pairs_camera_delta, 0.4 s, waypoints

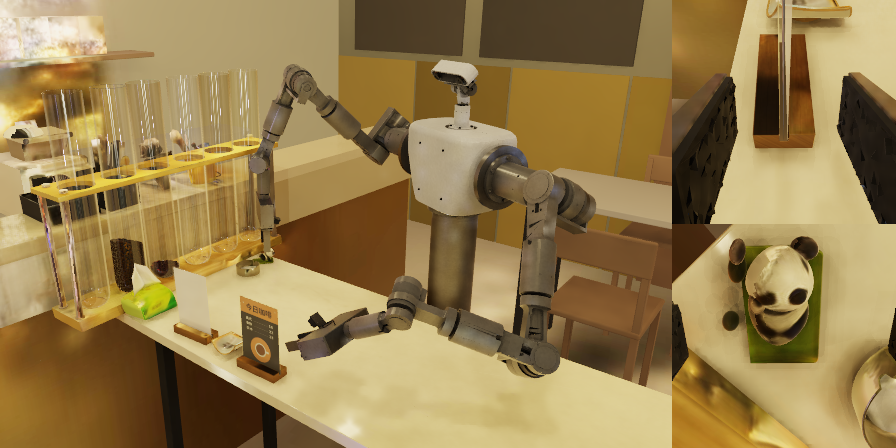R -251 71 2195, -1 94 35, 21 34 -91, 79. L -92 281 1455, -70 28 66, 59 -28 75, 36. Base. Camera 889, 0 -94 -34

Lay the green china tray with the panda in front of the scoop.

R: position x=-2 y=+53 z=+24 rotation rx=-0.3 ry=+0.2 rz=-0.7 grip=-1 | L: position x=+0 y=+0 z=+0 rotation rx=+0.0 ry=+0.0 rz=+0.1 grip=-1 | base forward=+0 left=+0 turn_left=+0.0
